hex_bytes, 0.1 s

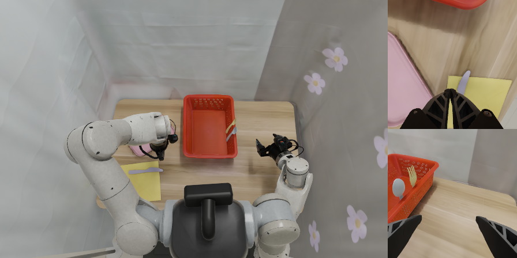R 320 1072 407, -25 56 79, 95 -1 30, 82. L -174 1108 359, -8 99 -10, 23 -8 -97, 0. Camera 1228, -1 92 39, 100 1 0

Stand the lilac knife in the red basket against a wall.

8008008008008008000007F480A80B800800800FFF
